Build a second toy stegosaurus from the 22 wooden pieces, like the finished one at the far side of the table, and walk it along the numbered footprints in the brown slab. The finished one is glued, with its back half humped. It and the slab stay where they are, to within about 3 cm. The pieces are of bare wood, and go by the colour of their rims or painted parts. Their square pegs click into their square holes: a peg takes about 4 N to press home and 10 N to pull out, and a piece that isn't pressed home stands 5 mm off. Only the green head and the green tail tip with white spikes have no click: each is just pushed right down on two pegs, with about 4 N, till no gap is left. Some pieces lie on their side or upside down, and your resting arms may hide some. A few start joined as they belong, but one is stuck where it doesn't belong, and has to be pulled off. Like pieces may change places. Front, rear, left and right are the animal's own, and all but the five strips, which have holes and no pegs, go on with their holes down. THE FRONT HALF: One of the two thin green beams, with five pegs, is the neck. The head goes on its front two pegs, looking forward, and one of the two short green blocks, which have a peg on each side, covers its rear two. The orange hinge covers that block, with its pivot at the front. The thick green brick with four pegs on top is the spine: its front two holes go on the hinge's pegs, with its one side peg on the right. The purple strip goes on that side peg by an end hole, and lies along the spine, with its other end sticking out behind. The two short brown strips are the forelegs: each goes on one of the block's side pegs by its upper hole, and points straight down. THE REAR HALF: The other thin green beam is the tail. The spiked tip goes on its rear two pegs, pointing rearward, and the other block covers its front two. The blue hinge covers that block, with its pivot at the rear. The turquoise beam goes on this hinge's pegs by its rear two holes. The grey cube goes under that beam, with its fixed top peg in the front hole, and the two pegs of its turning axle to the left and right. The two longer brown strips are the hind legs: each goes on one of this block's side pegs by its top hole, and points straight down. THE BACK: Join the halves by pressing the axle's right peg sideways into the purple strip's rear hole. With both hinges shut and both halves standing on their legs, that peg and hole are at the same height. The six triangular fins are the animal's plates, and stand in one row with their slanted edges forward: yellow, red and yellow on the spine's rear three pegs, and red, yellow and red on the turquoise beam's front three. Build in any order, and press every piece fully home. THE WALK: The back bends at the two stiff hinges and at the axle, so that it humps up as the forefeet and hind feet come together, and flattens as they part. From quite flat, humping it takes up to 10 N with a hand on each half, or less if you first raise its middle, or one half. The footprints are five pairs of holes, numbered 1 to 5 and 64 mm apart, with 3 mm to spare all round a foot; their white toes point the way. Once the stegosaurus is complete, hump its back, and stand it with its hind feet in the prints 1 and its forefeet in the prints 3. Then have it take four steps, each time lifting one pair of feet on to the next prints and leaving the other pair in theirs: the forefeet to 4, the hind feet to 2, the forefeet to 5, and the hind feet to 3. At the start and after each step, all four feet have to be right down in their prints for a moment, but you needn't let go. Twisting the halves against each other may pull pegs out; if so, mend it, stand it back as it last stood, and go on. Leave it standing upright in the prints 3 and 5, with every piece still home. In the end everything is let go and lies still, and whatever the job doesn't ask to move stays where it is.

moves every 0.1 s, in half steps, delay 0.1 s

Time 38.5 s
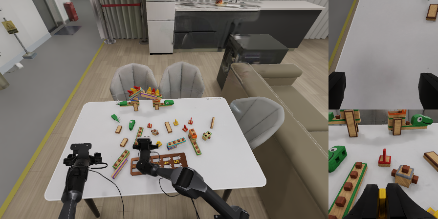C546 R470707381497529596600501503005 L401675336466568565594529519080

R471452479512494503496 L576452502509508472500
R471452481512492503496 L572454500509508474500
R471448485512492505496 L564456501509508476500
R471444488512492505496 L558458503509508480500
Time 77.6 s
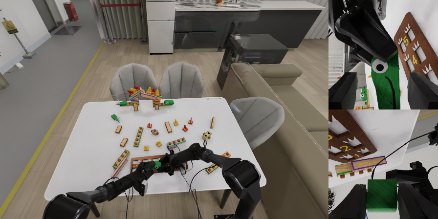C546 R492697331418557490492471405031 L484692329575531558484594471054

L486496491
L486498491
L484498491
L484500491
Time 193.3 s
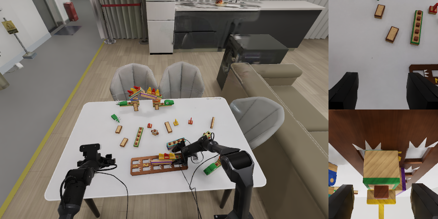C546 R513715353429571499502501400060 L424669332493573568600501509052

R500510500
R500510500
R500510502
R500508500
R500506500
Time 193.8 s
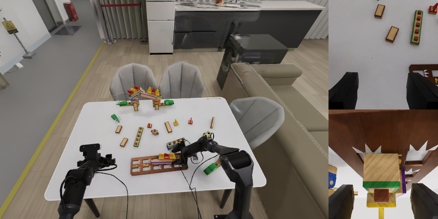C546 R513716353430571499502501400060 L424669332493573568600501509052

hold
hold
hold
hold
R500498500500500500460
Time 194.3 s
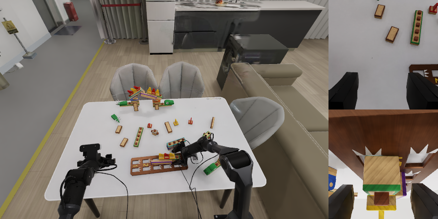C546 R513716353430571499502501400060 L424669332493573568600501509052

R500498500500500500460
R500488500500500500460
R500478500500500500470
R498448502502500502470
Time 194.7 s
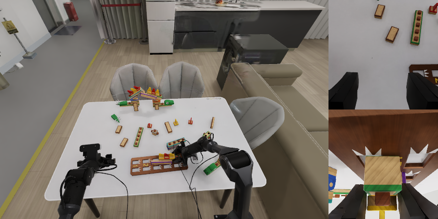C546 R513716353430571499502500400031 L424669332493573568600501509052

R496420502506496502470
R498386500516488501490
R500364496524482499490
R508368490532476496490
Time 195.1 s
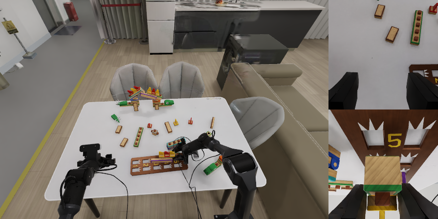C546 R514704353431572500507506400031 L424669332493573568600501509052

R513378489536474492490
R517398489539474490490
R520412491539476488490
R522422493541476488490
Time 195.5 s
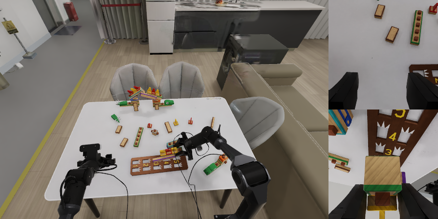C546 R516688351435576502524523406031 L424669332493573568600501509052

R522428497543474486490
R524434501545474486490
R524438503545474486490
R526442507545476486490
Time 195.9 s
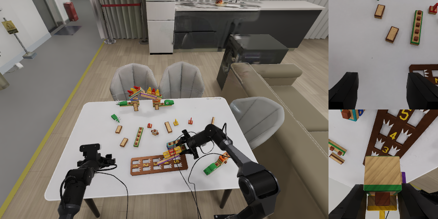C546 R521680348440580506541537417031 L424669332493573568600501509052

R525444511545476486490
R527448513545476484490
R527450513545476484490
R529454515545476482490
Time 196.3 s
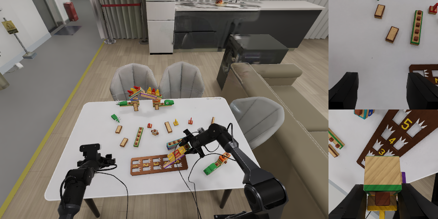C546 R525674346446583511558547433031 L424669332493573568600501509052

R529456517545474482490
R531458520545474480490
R531458522545474480490
R533460524545474480490
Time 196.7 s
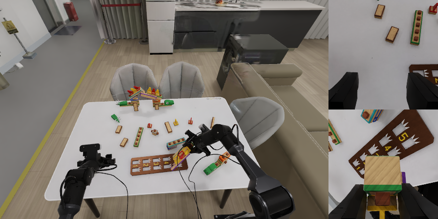C546 R530670344452586517573550454031 L424669332493573568600501509052

R533460526543474480490
R535462526543474478490
R539464528543476476490
R540464532543476476490
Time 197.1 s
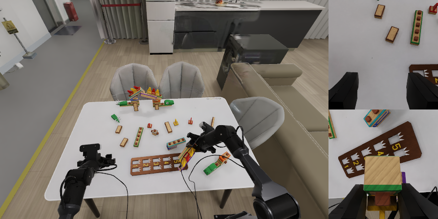C546 R535667343458588522585546477031 L424669332493573568600501509052

R540466532541474474490
R540468532539474474490
R542468534539474472490
R542468536539474472490
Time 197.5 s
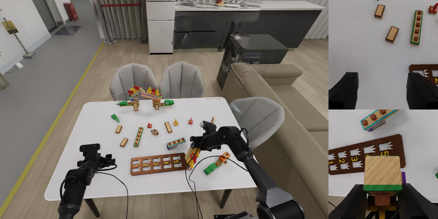C546 R540665343465590527593536499031 L424669332493573568600501509052

R542468536540474470490
R542468536540474470490
R542468536538474470490
R532472536531484480490
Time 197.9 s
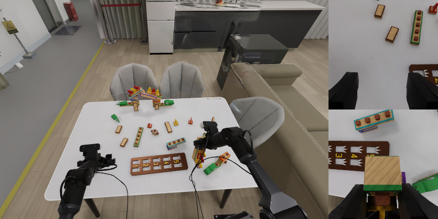C546 R546663343473591533596521521031 L424669332493573568600501509052

R530476536527484479490
R530476536527486479490
R532478536527486479490
R526478535523492485490
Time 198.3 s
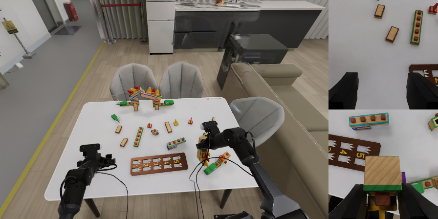C546 R549662343478591536594510533031 L424669332493573568600501509052

R524480535523492485490
R526480535523492485490
R528478535523490481490
R528480533523488481490
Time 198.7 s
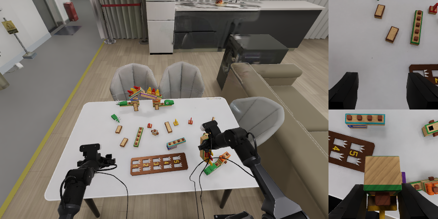C546 R551661344481591537591503541031 L424669332493573568600501509052

R524482533521494487490
R518482533518498491490
R514484533516502495490
R512484533516504497490
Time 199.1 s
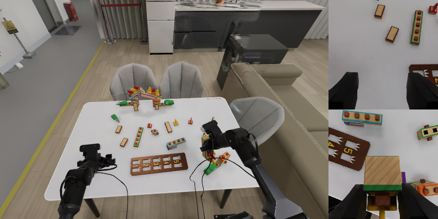C546 R552660344482591538589498545031 L424669332493573568600501509052

R512484533516504497490
R512484533516504497490
R510486531514504497490
R505486526512502499490
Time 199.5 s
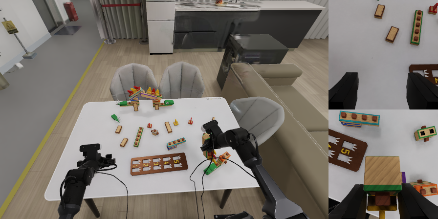C546 R554660345484590541589495544031 L424669332493573568600501509052

R501490518508502500490
R499492512
R500496508
R500500504
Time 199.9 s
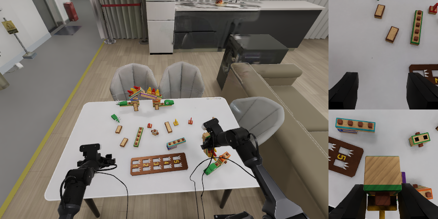C546 R554659347484588545590494544031 L424669332493573568600501509052

R500502502
hold
R510500503503490488490
R522498501507480476490
R532496502510472466490
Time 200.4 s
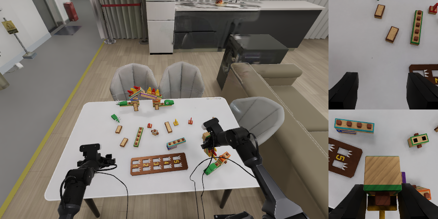C546 R555659348487588545588489547031 L424669332493573568600501509052

R536496500510468462490
R538496498508468462490
R538496496508468462490
R540496494506468460490
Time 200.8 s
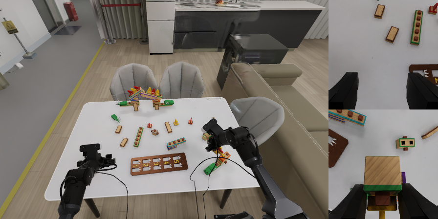C546 R560658349495588547574472561031 L424669332493573568600501509052

R540498494504468460490
R542498494502470458490
R542500494502470458490
R542502492500470458490
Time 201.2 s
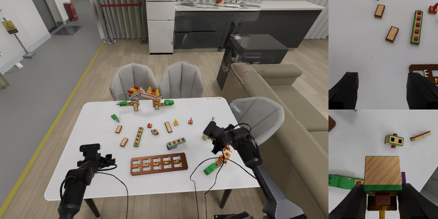C546 R566658350504587549555457571031 L424669332493573568600501509052

R542502492498470458490
R542504494496470456490
R544506496494470456490
R544508496492470456490
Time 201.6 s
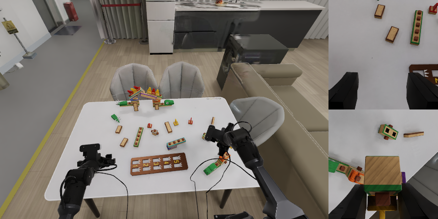C546 R571658350513586550532449580031 L424669332493573568600501509052

R542508496490472455490
R544512496488472453490
R544514496486474453490
R542520496484474451490
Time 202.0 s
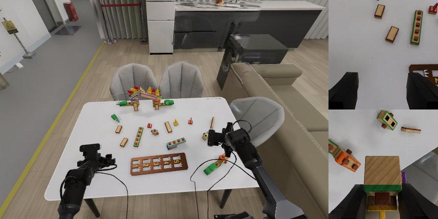C546 R576659350523584549509448585031 L424669332493573568600501509052

R542524498482474451490
R540526500480474451490
R540526500478474453490
R540528500476474451490
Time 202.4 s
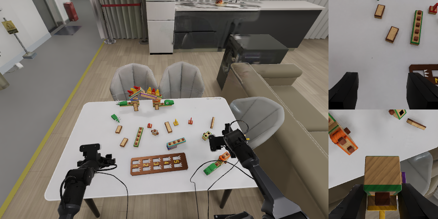C546 R581662351533582547486455588031 L424669332493573568600501509052

R542532500474474451490
R542536500474476451490
R540538500472476451490
R540546500473478449490
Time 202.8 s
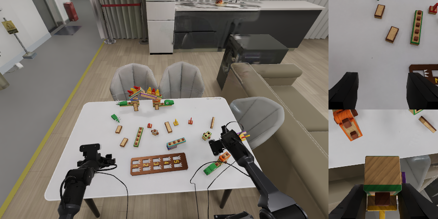C546 R585668352542579544466469589031 L424669332493573568600501509052

R540550500471478448490
R538558496472482453490
R536562494474484455490
R533562490478488461490
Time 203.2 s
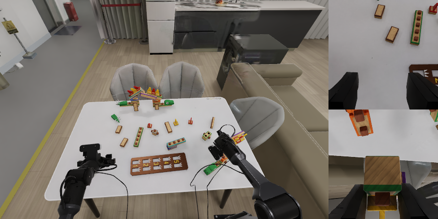C546 R588678354552576540451487587031 L424669332493573568600501509052

R529556487484492469490
R527534485487496475490
R525526483491498478490
R525522481491500480490
